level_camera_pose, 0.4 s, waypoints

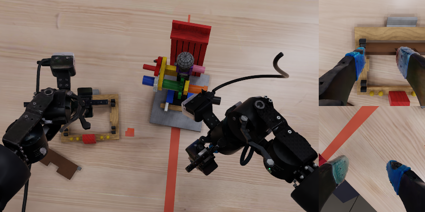R 86 815 183, -29 95 -8, 73 28 62, 44. L -187 864 313, -3 92 39, 100 1 5, 35. Camera 909, 0 94 33, 100 0 0
R522704296471595492573528562044 L453716328497592539600501505035

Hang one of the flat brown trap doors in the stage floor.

R521704295470595491572529563045 L453716328498591542600501505000
